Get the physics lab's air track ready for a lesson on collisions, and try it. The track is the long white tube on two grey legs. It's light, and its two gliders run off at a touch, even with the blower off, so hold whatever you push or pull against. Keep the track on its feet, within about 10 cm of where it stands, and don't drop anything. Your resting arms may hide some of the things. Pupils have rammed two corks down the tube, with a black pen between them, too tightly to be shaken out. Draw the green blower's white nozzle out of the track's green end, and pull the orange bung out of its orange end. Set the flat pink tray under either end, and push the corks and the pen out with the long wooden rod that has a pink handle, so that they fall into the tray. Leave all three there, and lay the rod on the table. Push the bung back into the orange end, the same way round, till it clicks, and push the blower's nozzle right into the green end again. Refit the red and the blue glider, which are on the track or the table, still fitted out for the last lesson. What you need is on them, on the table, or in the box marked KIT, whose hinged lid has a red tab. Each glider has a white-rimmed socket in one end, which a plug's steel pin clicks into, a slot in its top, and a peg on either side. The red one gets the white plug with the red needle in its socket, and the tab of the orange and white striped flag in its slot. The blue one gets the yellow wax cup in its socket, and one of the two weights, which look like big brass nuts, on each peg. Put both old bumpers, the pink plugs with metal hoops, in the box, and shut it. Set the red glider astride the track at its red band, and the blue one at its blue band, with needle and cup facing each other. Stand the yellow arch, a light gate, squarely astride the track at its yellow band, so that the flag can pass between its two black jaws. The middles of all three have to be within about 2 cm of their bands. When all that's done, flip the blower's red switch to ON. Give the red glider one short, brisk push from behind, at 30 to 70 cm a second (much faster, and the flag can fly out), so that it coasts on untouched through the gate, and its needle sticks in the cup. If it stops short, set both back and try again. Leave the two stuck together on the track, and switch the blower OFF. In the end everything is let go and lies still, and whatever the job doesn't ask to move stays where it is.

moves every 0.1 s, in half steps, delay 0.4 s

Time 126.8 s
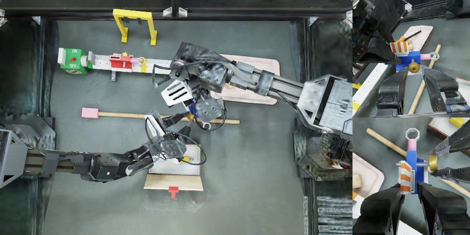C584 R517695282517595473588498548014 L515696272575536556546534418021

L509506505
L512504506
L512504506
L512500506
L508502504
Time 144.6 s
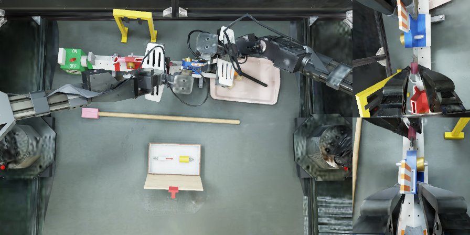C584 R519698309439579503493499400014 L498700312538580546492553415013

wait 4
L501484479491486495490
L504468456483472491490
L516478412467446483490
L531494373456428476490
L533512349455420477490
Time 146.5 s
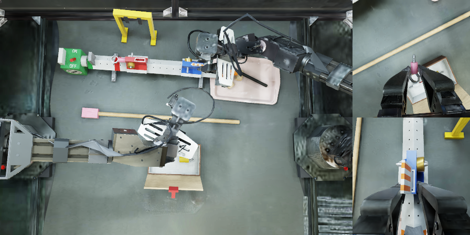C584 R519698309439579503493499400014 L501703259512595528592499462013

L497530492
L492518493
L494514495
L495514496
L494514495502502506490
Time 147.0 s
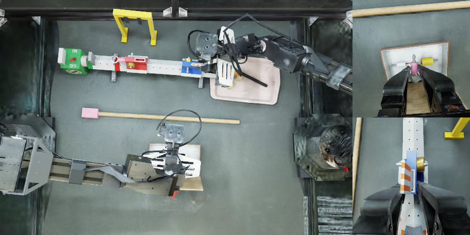C584 R519698309439579503493499400014 L501710243504597524600498491013

L496510495
L496504495
L500500497
hold
hold
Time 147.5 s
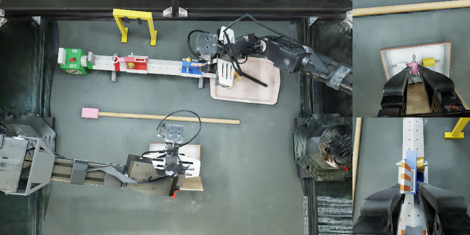C584 R519698309439579503493499400014 L500712243503597524600499491013

hold
hold
hold
hold
hold
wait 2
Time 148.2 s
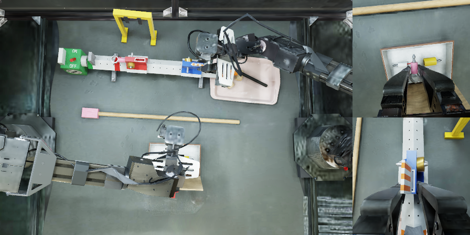C584 R519698309439579503493499400014 L500712243502597524600500491013

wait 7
L507510490483520491490
L515520476464538482490
L515520481461536479490
L514514492467526483490
L508516497480512490490
L503516500491502495490
L498510504
L494508505
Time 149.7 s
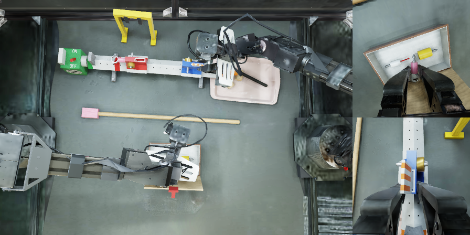C584 R519698309439579503493498400014 L502716238513599505595490470013

L494506505
L494504505
L495504504
L496502505
L499500506
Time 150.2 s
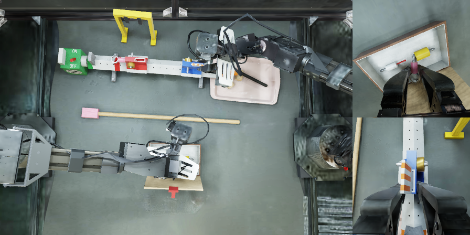C584 R519698309439579503493498400014 L504718238517599499593484467013

hold
hold
L503496500
hold
hold
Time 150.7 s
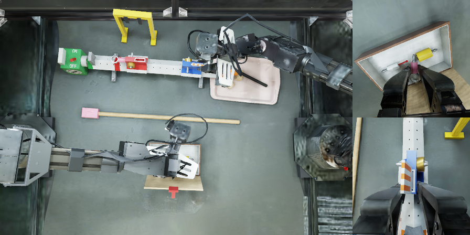C584 R519698309439579503493499400014 L503719238516599499593485468013

hold
hold
hold
hold
L502498499499500498514
L502498499499500498508
L502498499499500498505
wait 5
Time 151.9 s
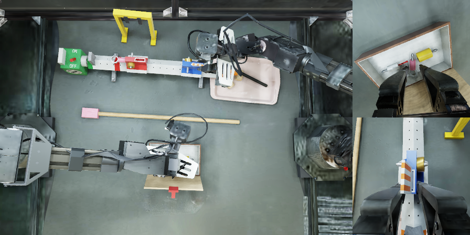C584 R519698309439579503493499400014 L503719238516599498593484468021

L497468502502506499511
L498432501502514499511
L504440505504550492507
L515456506505584484500
L520476510509600478500
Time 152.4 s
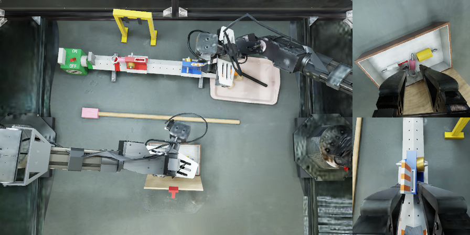C584 R519698309439579503493499400014 L503718238517599498593484467023

L520484510512602476500
L519488511516600475500
L517488509519600473500
L518508507516574478500
L517532502512550483500
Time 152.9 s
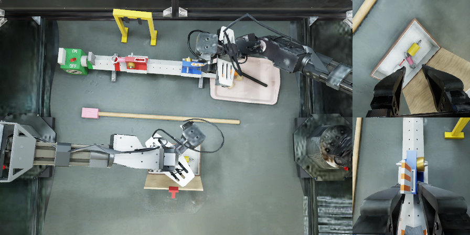C584 R519698309439579503493499400014 L504709240524597493559480422031

L512530499505524491500
L506526498502508499500
L502518499
L499516498
L500516497
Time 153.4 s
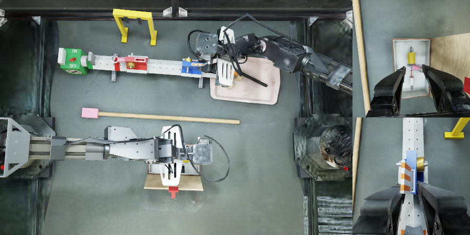C584 R519698309439579503493499400014 L508709242534593487499487401031

L500516500
L502510499
L500504497
hold
hold
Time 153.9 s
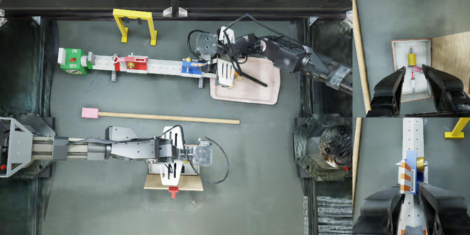C584 R519698309439579503493499400014 L508710242534593487497487401031

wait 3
L503516498
L506532498
L506540498
L502542496
L499538496
L499536496
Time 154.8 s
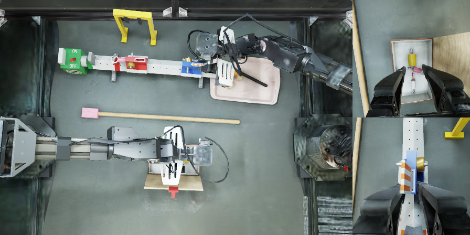C584 R519698309439579503493498400014 L508713242534593487498487401031

L496524495
L496512495
L494504495
L494506495
L494504495
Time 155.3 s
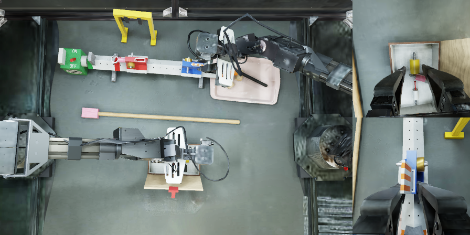C584 R519698309439579503493498400014 L510720242535593487498487401031

L494502495
L494502495
hold
L498502497
hold
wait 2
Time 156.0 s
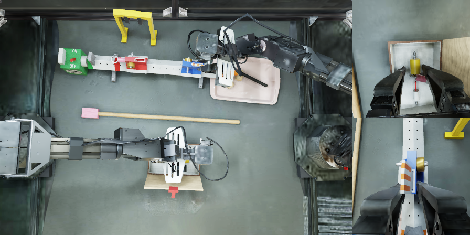C584 R519698309439579503493498400014 L510721242534593487498487401031

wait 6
L500500500500498500468
L501498502500498500468
L500498500500500500481
L501498502500498500480
L500500500500498500481
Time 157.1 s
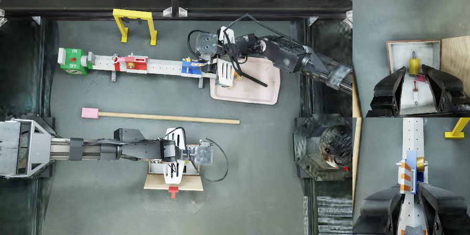C584 R519698309439579503493498400014 L510721241534593487498487401026

hold
hold
hold
hold
hold
hold
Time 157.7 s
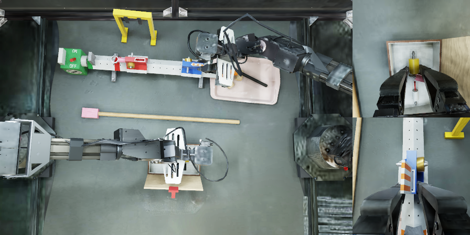C584 R519698309439579503493498400014 L510721241534593487498487401020

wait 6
L460498498
L421498495
L434500496
L466500496
L489500499
L493500500
L493450523507504500490
L494402548513504497490
L495372575519502495490
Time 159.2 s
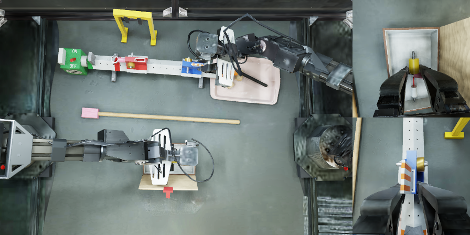C584 R519698309439579503493498400014 L501721241535593488499487401020

L503364599522498493490
L500378618530498492490
L500388631534498494490
L494410643539500495490
L489426657544500494490
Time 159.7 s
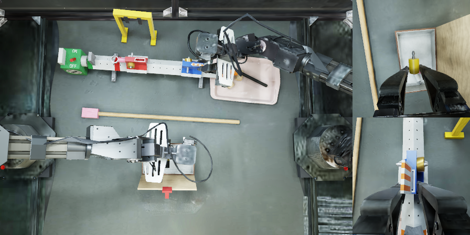C584 R519698309439579503493498400014 L498706247534594494494495400020

L486444665545500493490
L482456667545500496490
L480496661546500497490
L475532655546498500490
L478574628540500502490
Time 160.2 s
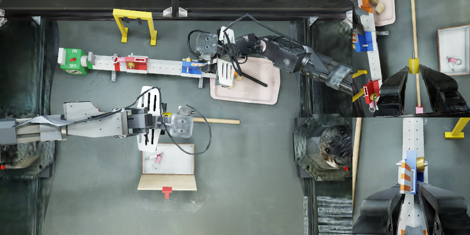C584 R519698309439579503493498400014 L496687275538591518493522403020

L480602606532498503490
L516582563518500504490
L547550532508502504490
L539522515
L525508509
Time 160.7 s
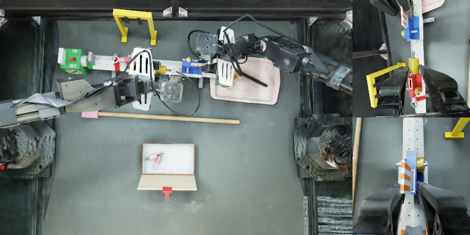C584 R519698309439579503493498400014 L492690306540579546494553415020

L514504505
L509504505
L508502504
L508502504
L507500502
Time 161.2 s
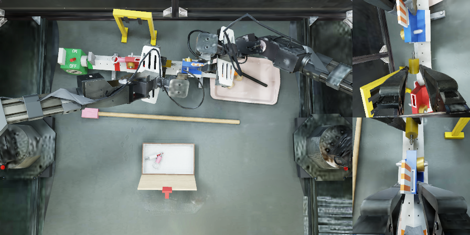C584 R519698309439579503493498400014 L495699311538578550491557418020

hold
hold
hold
hold
L507500500500498503490
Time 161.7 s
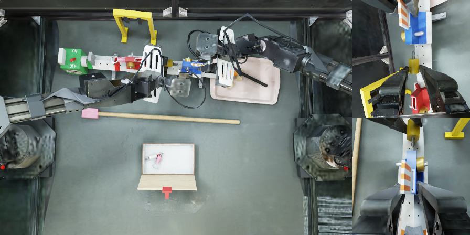C584 R519698309439579503493498400014 L496699312538577551492557418020

L512500499
L512500496
L512500496
L509500498
hold
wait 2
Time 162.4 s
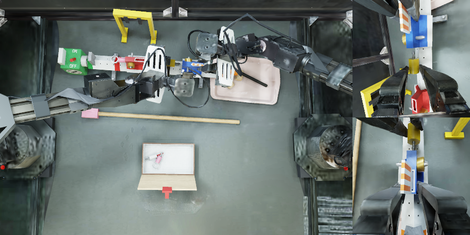C584 R519698309439579503493498400014 L498699312537578551493557418020

hold
hold
hold
hold
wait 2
L503498500501500502490
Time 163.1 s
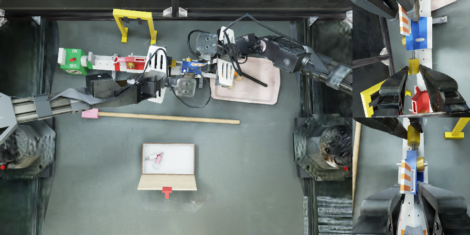C584 R519698309439579503493498400014 L499699312537578551493557418020

L506500498
L510498497
L512500499500502503490
L512500499
L512502499
L514502499
L516502498
L515502496
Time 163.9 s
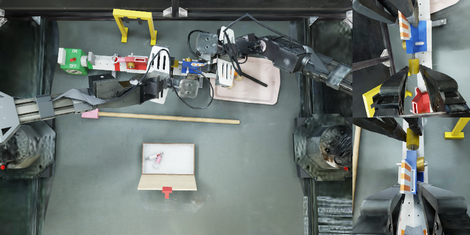C584 R519698309439579503493498400014 L501699311536578551491557419020

L518502494
L511502494
L508502494
L508502494
R496500498 L508500494
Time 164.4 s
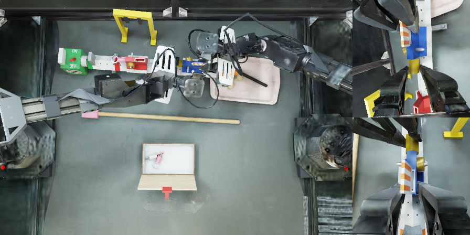C584 R520698309439579503492499400014 L504699312536578551491557418020

R496500495 L508500494
R498500497 L508502491
R496500498 L508502494
R496502495 L508502494
R496500495 L508500494
R496502495 L507500492
R496502495 L508500491
L507500492
L502500496
R498500497 L496500501
L497500502500502497518
R498500497 L497500500499502498518
R498500497 L496498501500500500514
L491500502
R505502506 L492500503
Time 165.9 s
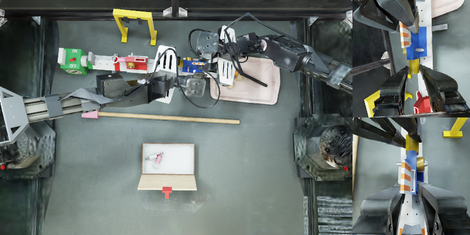C584 R520698309439579504492499400014 L504699312535578551491557418021

R505502506 L491500502
R505502504 L492500503
R502502503 L478472481
L463444458
R502502503 L445448451498464494500
L435470454494430489500
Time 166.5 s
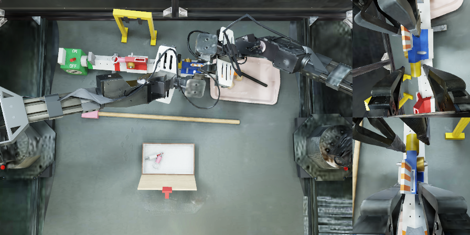C584 R519698308439579503493498400014 L504699312536578551490557418036

L423494466503410480500
L418500475513404475500
L423498481529412462500
L425498485540418454500
L435498487547432443500
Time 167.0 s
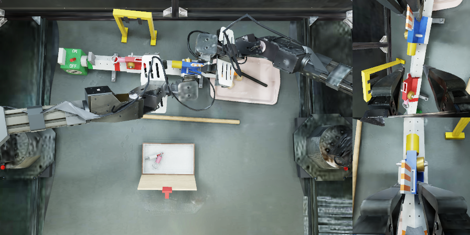C584 R519698308439579503493498400014 L494692304524578557518554418036

L440500488554442436500
L450502488555458427500
L453504485556468422500
L468510497544484436500
L479516511535494453500
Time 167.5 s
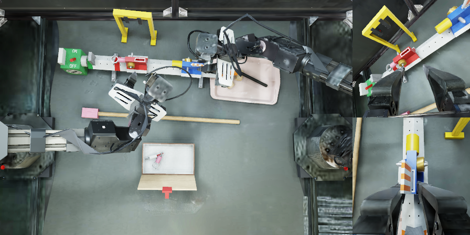C584 R519698309439579503493498400014 L478692299503558581582545465036

L488532537521498479500
L494542558512498496500
L494534548505498506500
L490520530502498506500
L493512510
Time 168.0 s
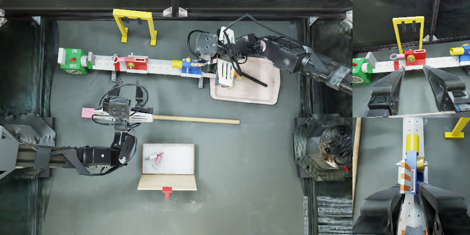C584 R519698309439579503493498400014 L471693298508527596600500492036

L492510506
L491510505502498506500
L491508505504498505500
L494504505
L495504504
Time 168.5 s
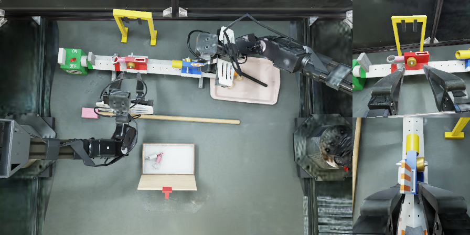C584 R519698309439579503493498400014 L471697304508525597600498492036

L498502504
hold
hold
hold
hold
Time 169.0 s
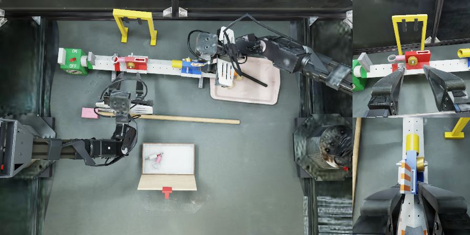C584 R519698309439579503493498400014 L470698304507524597600500492036

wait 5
L501502512
L503504523500498500500
L502506532
L504506532
L507500520
L509500508
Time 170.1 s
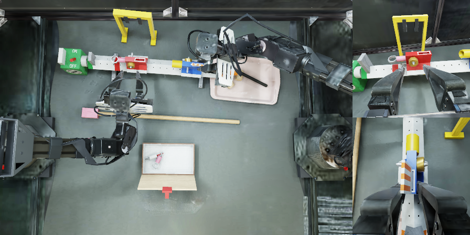C584 R519698309439579503493498400014 L470698306507523597600500493036

L510498500
L510498497
L509496498
L509498498
L507498500
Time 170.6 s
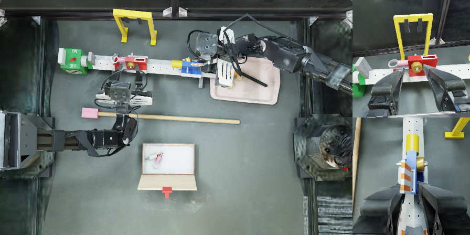C584 R519698309439579503493498400014 L469700311505523597600501494036

L504496499
hold
hold
hold
hold
hold
